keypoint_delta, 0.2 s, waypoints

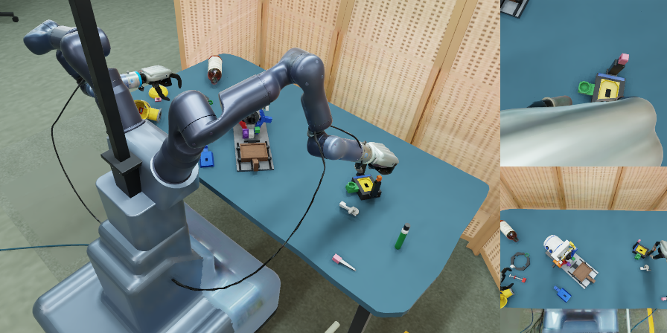R 366 845 884, -21 87 45, 90 0 43, 29, tips -11 91 119, -27 116 147, -30 77 98, -43 78 81, -58 81 72. L -283 868 1321, 57 82 -5, 56 -35 75, 62, tips -1 82 130, 14 131 150, 17 78 90, 32 83 76, 51 85 69. Camera 994, 1 69 72, 100 -1 0

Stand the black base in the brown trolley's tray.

R536495481512500512507501500t500500500i500500500r500500500 L500500501497500496502497503t500500500i500501500
